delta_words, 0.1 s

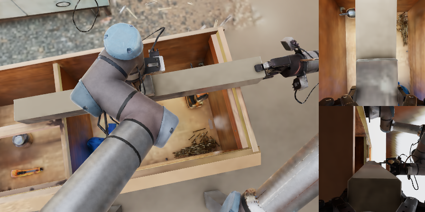R 321 787 293, -99 3 -17, -4 -100 0, 78. L -78 748 228, -2 100 -1, 17 -1 -99, 68. Camera 1229, 0 98 22, 100 0 0

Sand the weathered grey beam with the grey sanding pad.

R tipaway 0 close 29 L left 65 down 1 near 10 tipleft 3 close 20
